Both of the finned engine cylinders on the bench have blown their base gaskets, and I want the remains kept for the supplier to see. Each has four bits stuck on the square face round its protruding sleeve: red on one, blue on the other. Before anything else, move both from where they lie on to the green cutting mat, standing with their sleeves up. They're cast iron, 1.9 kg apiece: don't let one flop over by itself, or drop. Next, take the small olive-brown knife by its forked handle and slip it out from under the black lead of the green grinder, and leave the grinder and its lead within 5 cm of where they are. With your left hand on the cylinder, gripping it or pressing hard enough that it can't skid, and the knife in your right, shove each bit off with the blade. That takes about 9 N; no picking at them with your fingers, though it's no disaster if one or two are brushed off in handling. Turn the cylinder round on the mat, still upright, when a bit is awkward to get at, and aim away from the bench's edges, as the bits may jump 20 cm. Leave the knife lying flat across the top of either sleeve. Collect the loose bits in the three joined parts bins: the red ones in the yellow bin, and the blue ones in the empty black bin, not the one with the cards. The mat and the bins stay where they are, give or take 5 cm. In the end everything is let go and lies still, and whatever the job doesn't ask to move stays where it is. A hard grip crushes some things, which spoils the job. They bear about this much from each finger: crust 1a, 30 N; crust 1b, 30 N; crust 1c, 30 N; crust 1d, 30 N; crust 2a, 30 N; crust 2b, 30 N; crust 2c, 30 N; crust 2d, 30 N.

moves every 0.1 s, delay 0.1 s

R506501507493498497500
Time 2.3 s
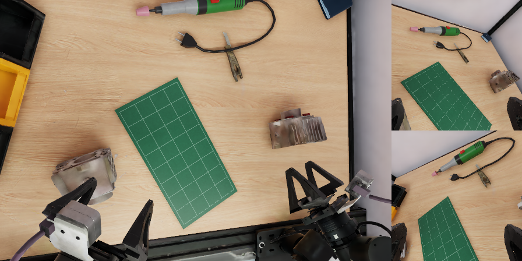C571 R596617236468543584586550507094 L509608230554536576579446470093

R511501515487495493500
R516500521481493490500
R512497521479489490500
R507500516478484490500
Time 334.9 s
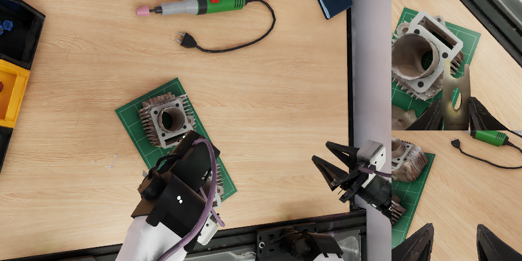C571 R612620243451564559576499564041 L542643216536588469435500424023

L532495502497495498500
L537492505499496496500
L529492505499496496500
L525492506499496496500
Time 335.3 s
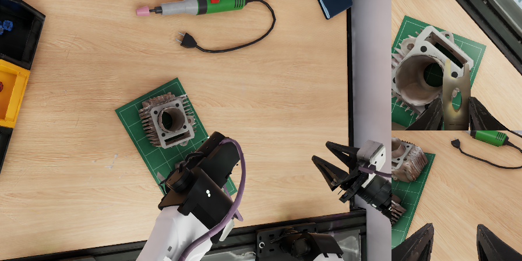C571 R612620243451564559576499564041 L550644216535588468436497423023

L523492506499496496500
L524492505500497495500
L523492503499498495500
L521492504500498495500
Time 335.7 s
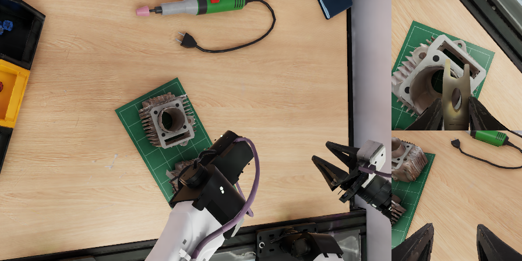C571 R612620243451564559576499564041 L554644216535588468437496423023

L520491505500497495500
L519491505500497495500
L519491504499498495500
L518491504499498495500
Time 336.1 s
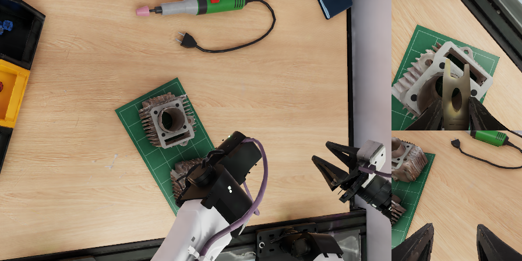C571 R612620243451564559576499564041 L556644217535588468437497422023

L515491504499498495500
L512491502499498495500
L511490502500498495500
L511490502500498495500
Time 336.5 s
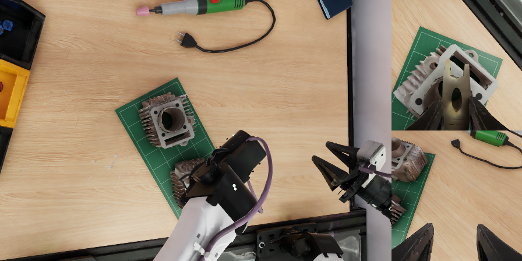C571 R612620243451564559576499564041 L558645217535588468437496422023

L511490503500498495500
L509491503500499495500
L507493501499499496500
L504496499498500497500
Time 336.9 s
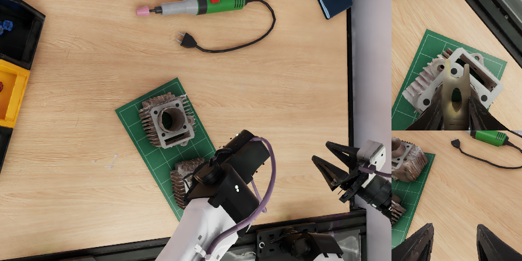C571 R612620243451564559576499564041 L560643219537588470438499421023

L502497498
L501497498
L500498499
L500499500
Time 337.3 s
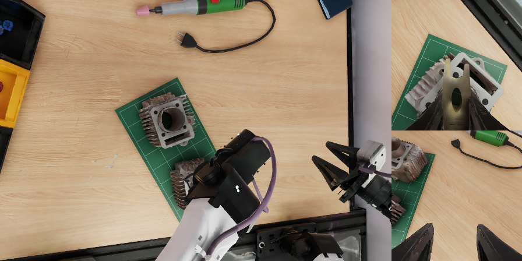C571 R612620243451564559576499564041 L561642218539586468438499421023

hold
hold
hold
L498501500
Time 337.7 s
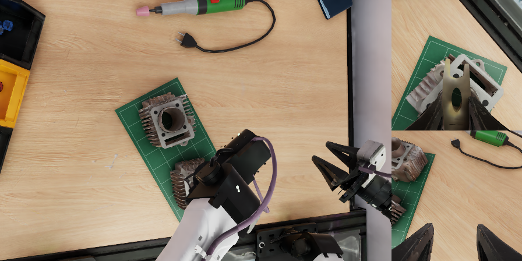C571 R612620243451564559576499564041 L561642218539586468438499421023

hold
L499505499
L499508499
L499511498
L498513499500500500500
L497516498
L496517497
L497514497
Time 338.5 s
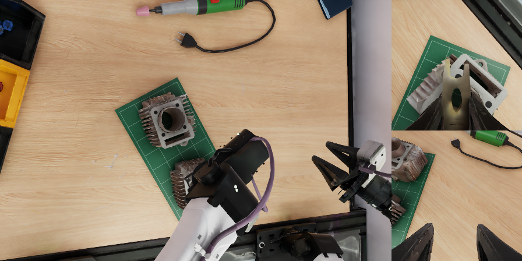C571 R612620243451564559576499564041 L561644218540586469438500421023

L497511498
L497509498499500501514
L496509497499500501505
L496509496499500502509
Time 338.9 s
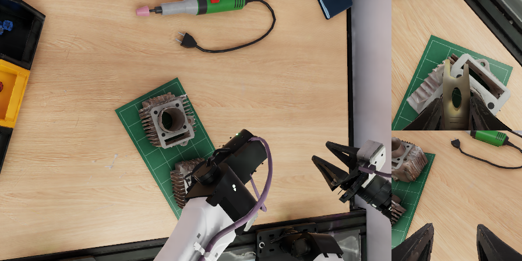C571 R612620243451564559576499564041 L562644218541586469438501421033

L496510496
L496508497499500502510
L497505498500500501506
L499502500
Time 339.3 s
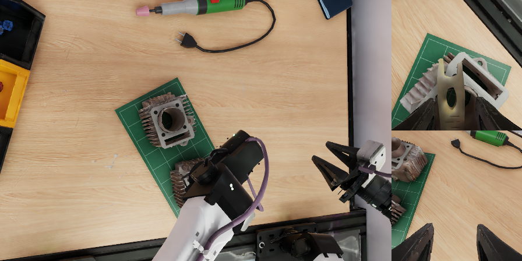C571 R612620243451564559576499564041 L561646218540586468438500421038

hold
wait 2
L500490501
L499480501
L489466504500500500509
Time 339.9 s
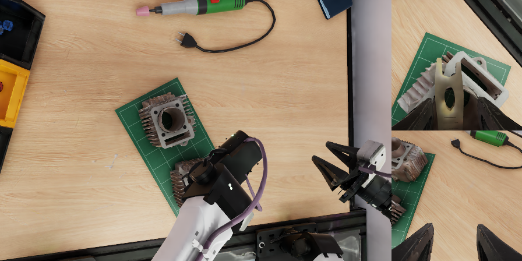C571 R612620243451564559576499564041 L560646217540586468438499421040

L479454508501500500509
L467453510501498500516
L457456511501496499511
L454460510500495500507
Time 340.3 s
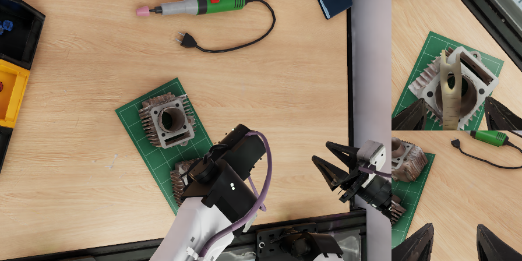C571 R612620243451564559576499564041 L554637221540586470440500420058

L453469509500491500500
L452477508499486500500
L461484506499487500500
L459489505499484500500
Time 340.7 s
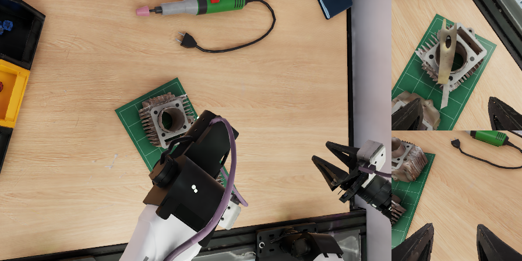C571 R612620243451564559576499564041 L541629225545586477451502413059

L460492506498482501500
L467496504497484501500
L465493508499482500500
L464493509499481500500
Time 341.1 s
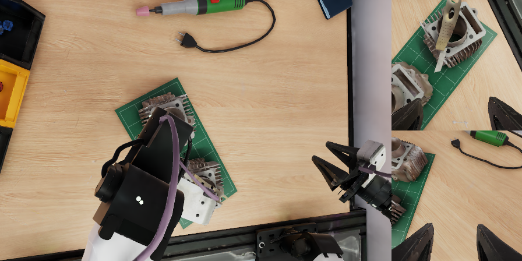C571 R612620243451564559576499564041 L531628228548586483465502406059

L469495506498484501500
L466493509499481500500
L464495508498481501500
L469497505498484501500
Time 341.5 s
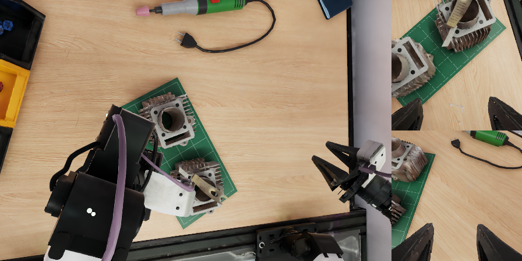C571 R612620243451564559576499564041 L521627231550586492482501402059

L467495507499483501500
L471496504498484501500
L469497504498484501500
L476497502498487501500
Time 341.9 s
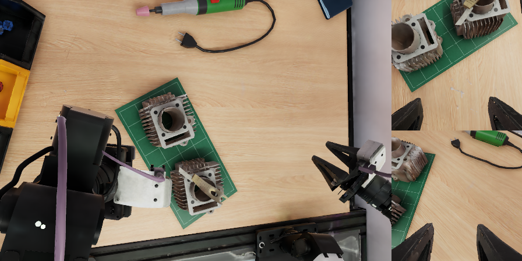C571 R612620243451564559576499564041 L512626235552586501499502400059

L480498500498490501500
L483499499497491501500
L482499499497491501500
L483499499497491501500
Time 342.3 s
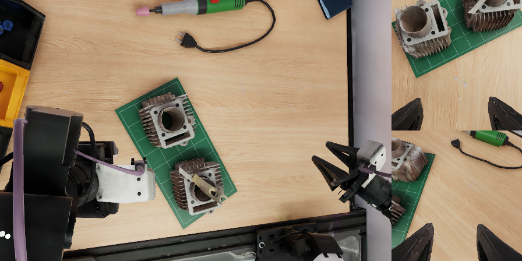C571 R612620243451564559576499564041 L507625236551586505506502400059

L485498497498493501500
L486498497498493501500
L486499497498493501500
L487499497497493501500
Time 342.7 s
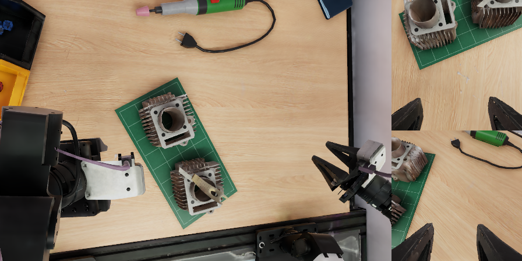C571 R612620243451564559576499564041 L503625238551585509513502401059

L489499496497494501500
L492499496497496501500
L494499495498497501500
L495499495498497501500
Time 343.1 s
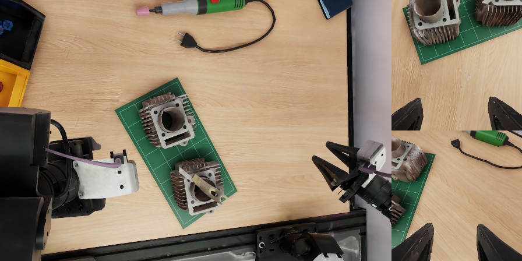C571 R612620243451564559576499564041 L502625238551586510516502401059

L495499495498497501500
L495499495498498501500
L496499496
L497500497
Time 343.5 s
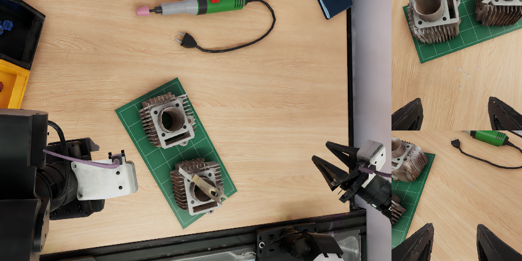C571 R612620243451564559576499564041 L501624237551586510517501402059

L498500498
hold
hold
hold
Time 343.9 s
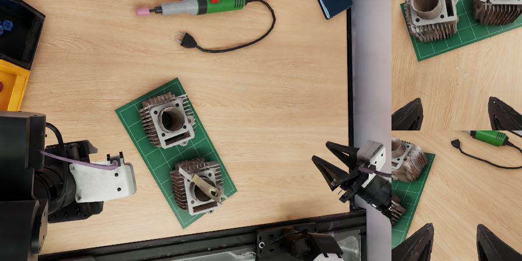C571 R612620243451564559576499564041 L501624236550586509518499402059

hold
hold
hold
hold
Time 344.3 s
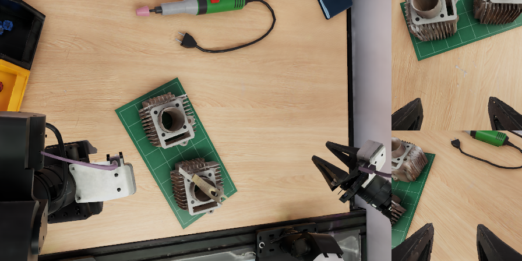C571 R612620243451564559576499564041 L500625236550586509518499402059

hold
hold
hold
hold
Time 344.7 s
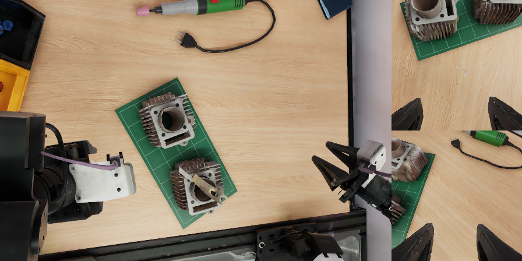C571 R612620243451564559576499564041 L500625236550586509518499402059

hold
hold
hold
hold
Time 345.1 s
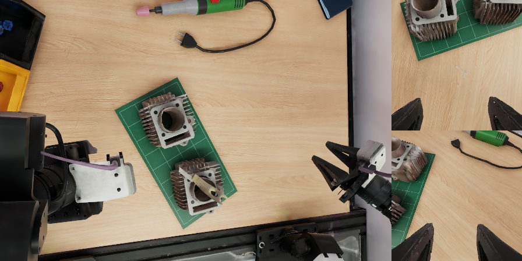C571 R612620243451564559576499564041 L500625236550586509518499402059

done
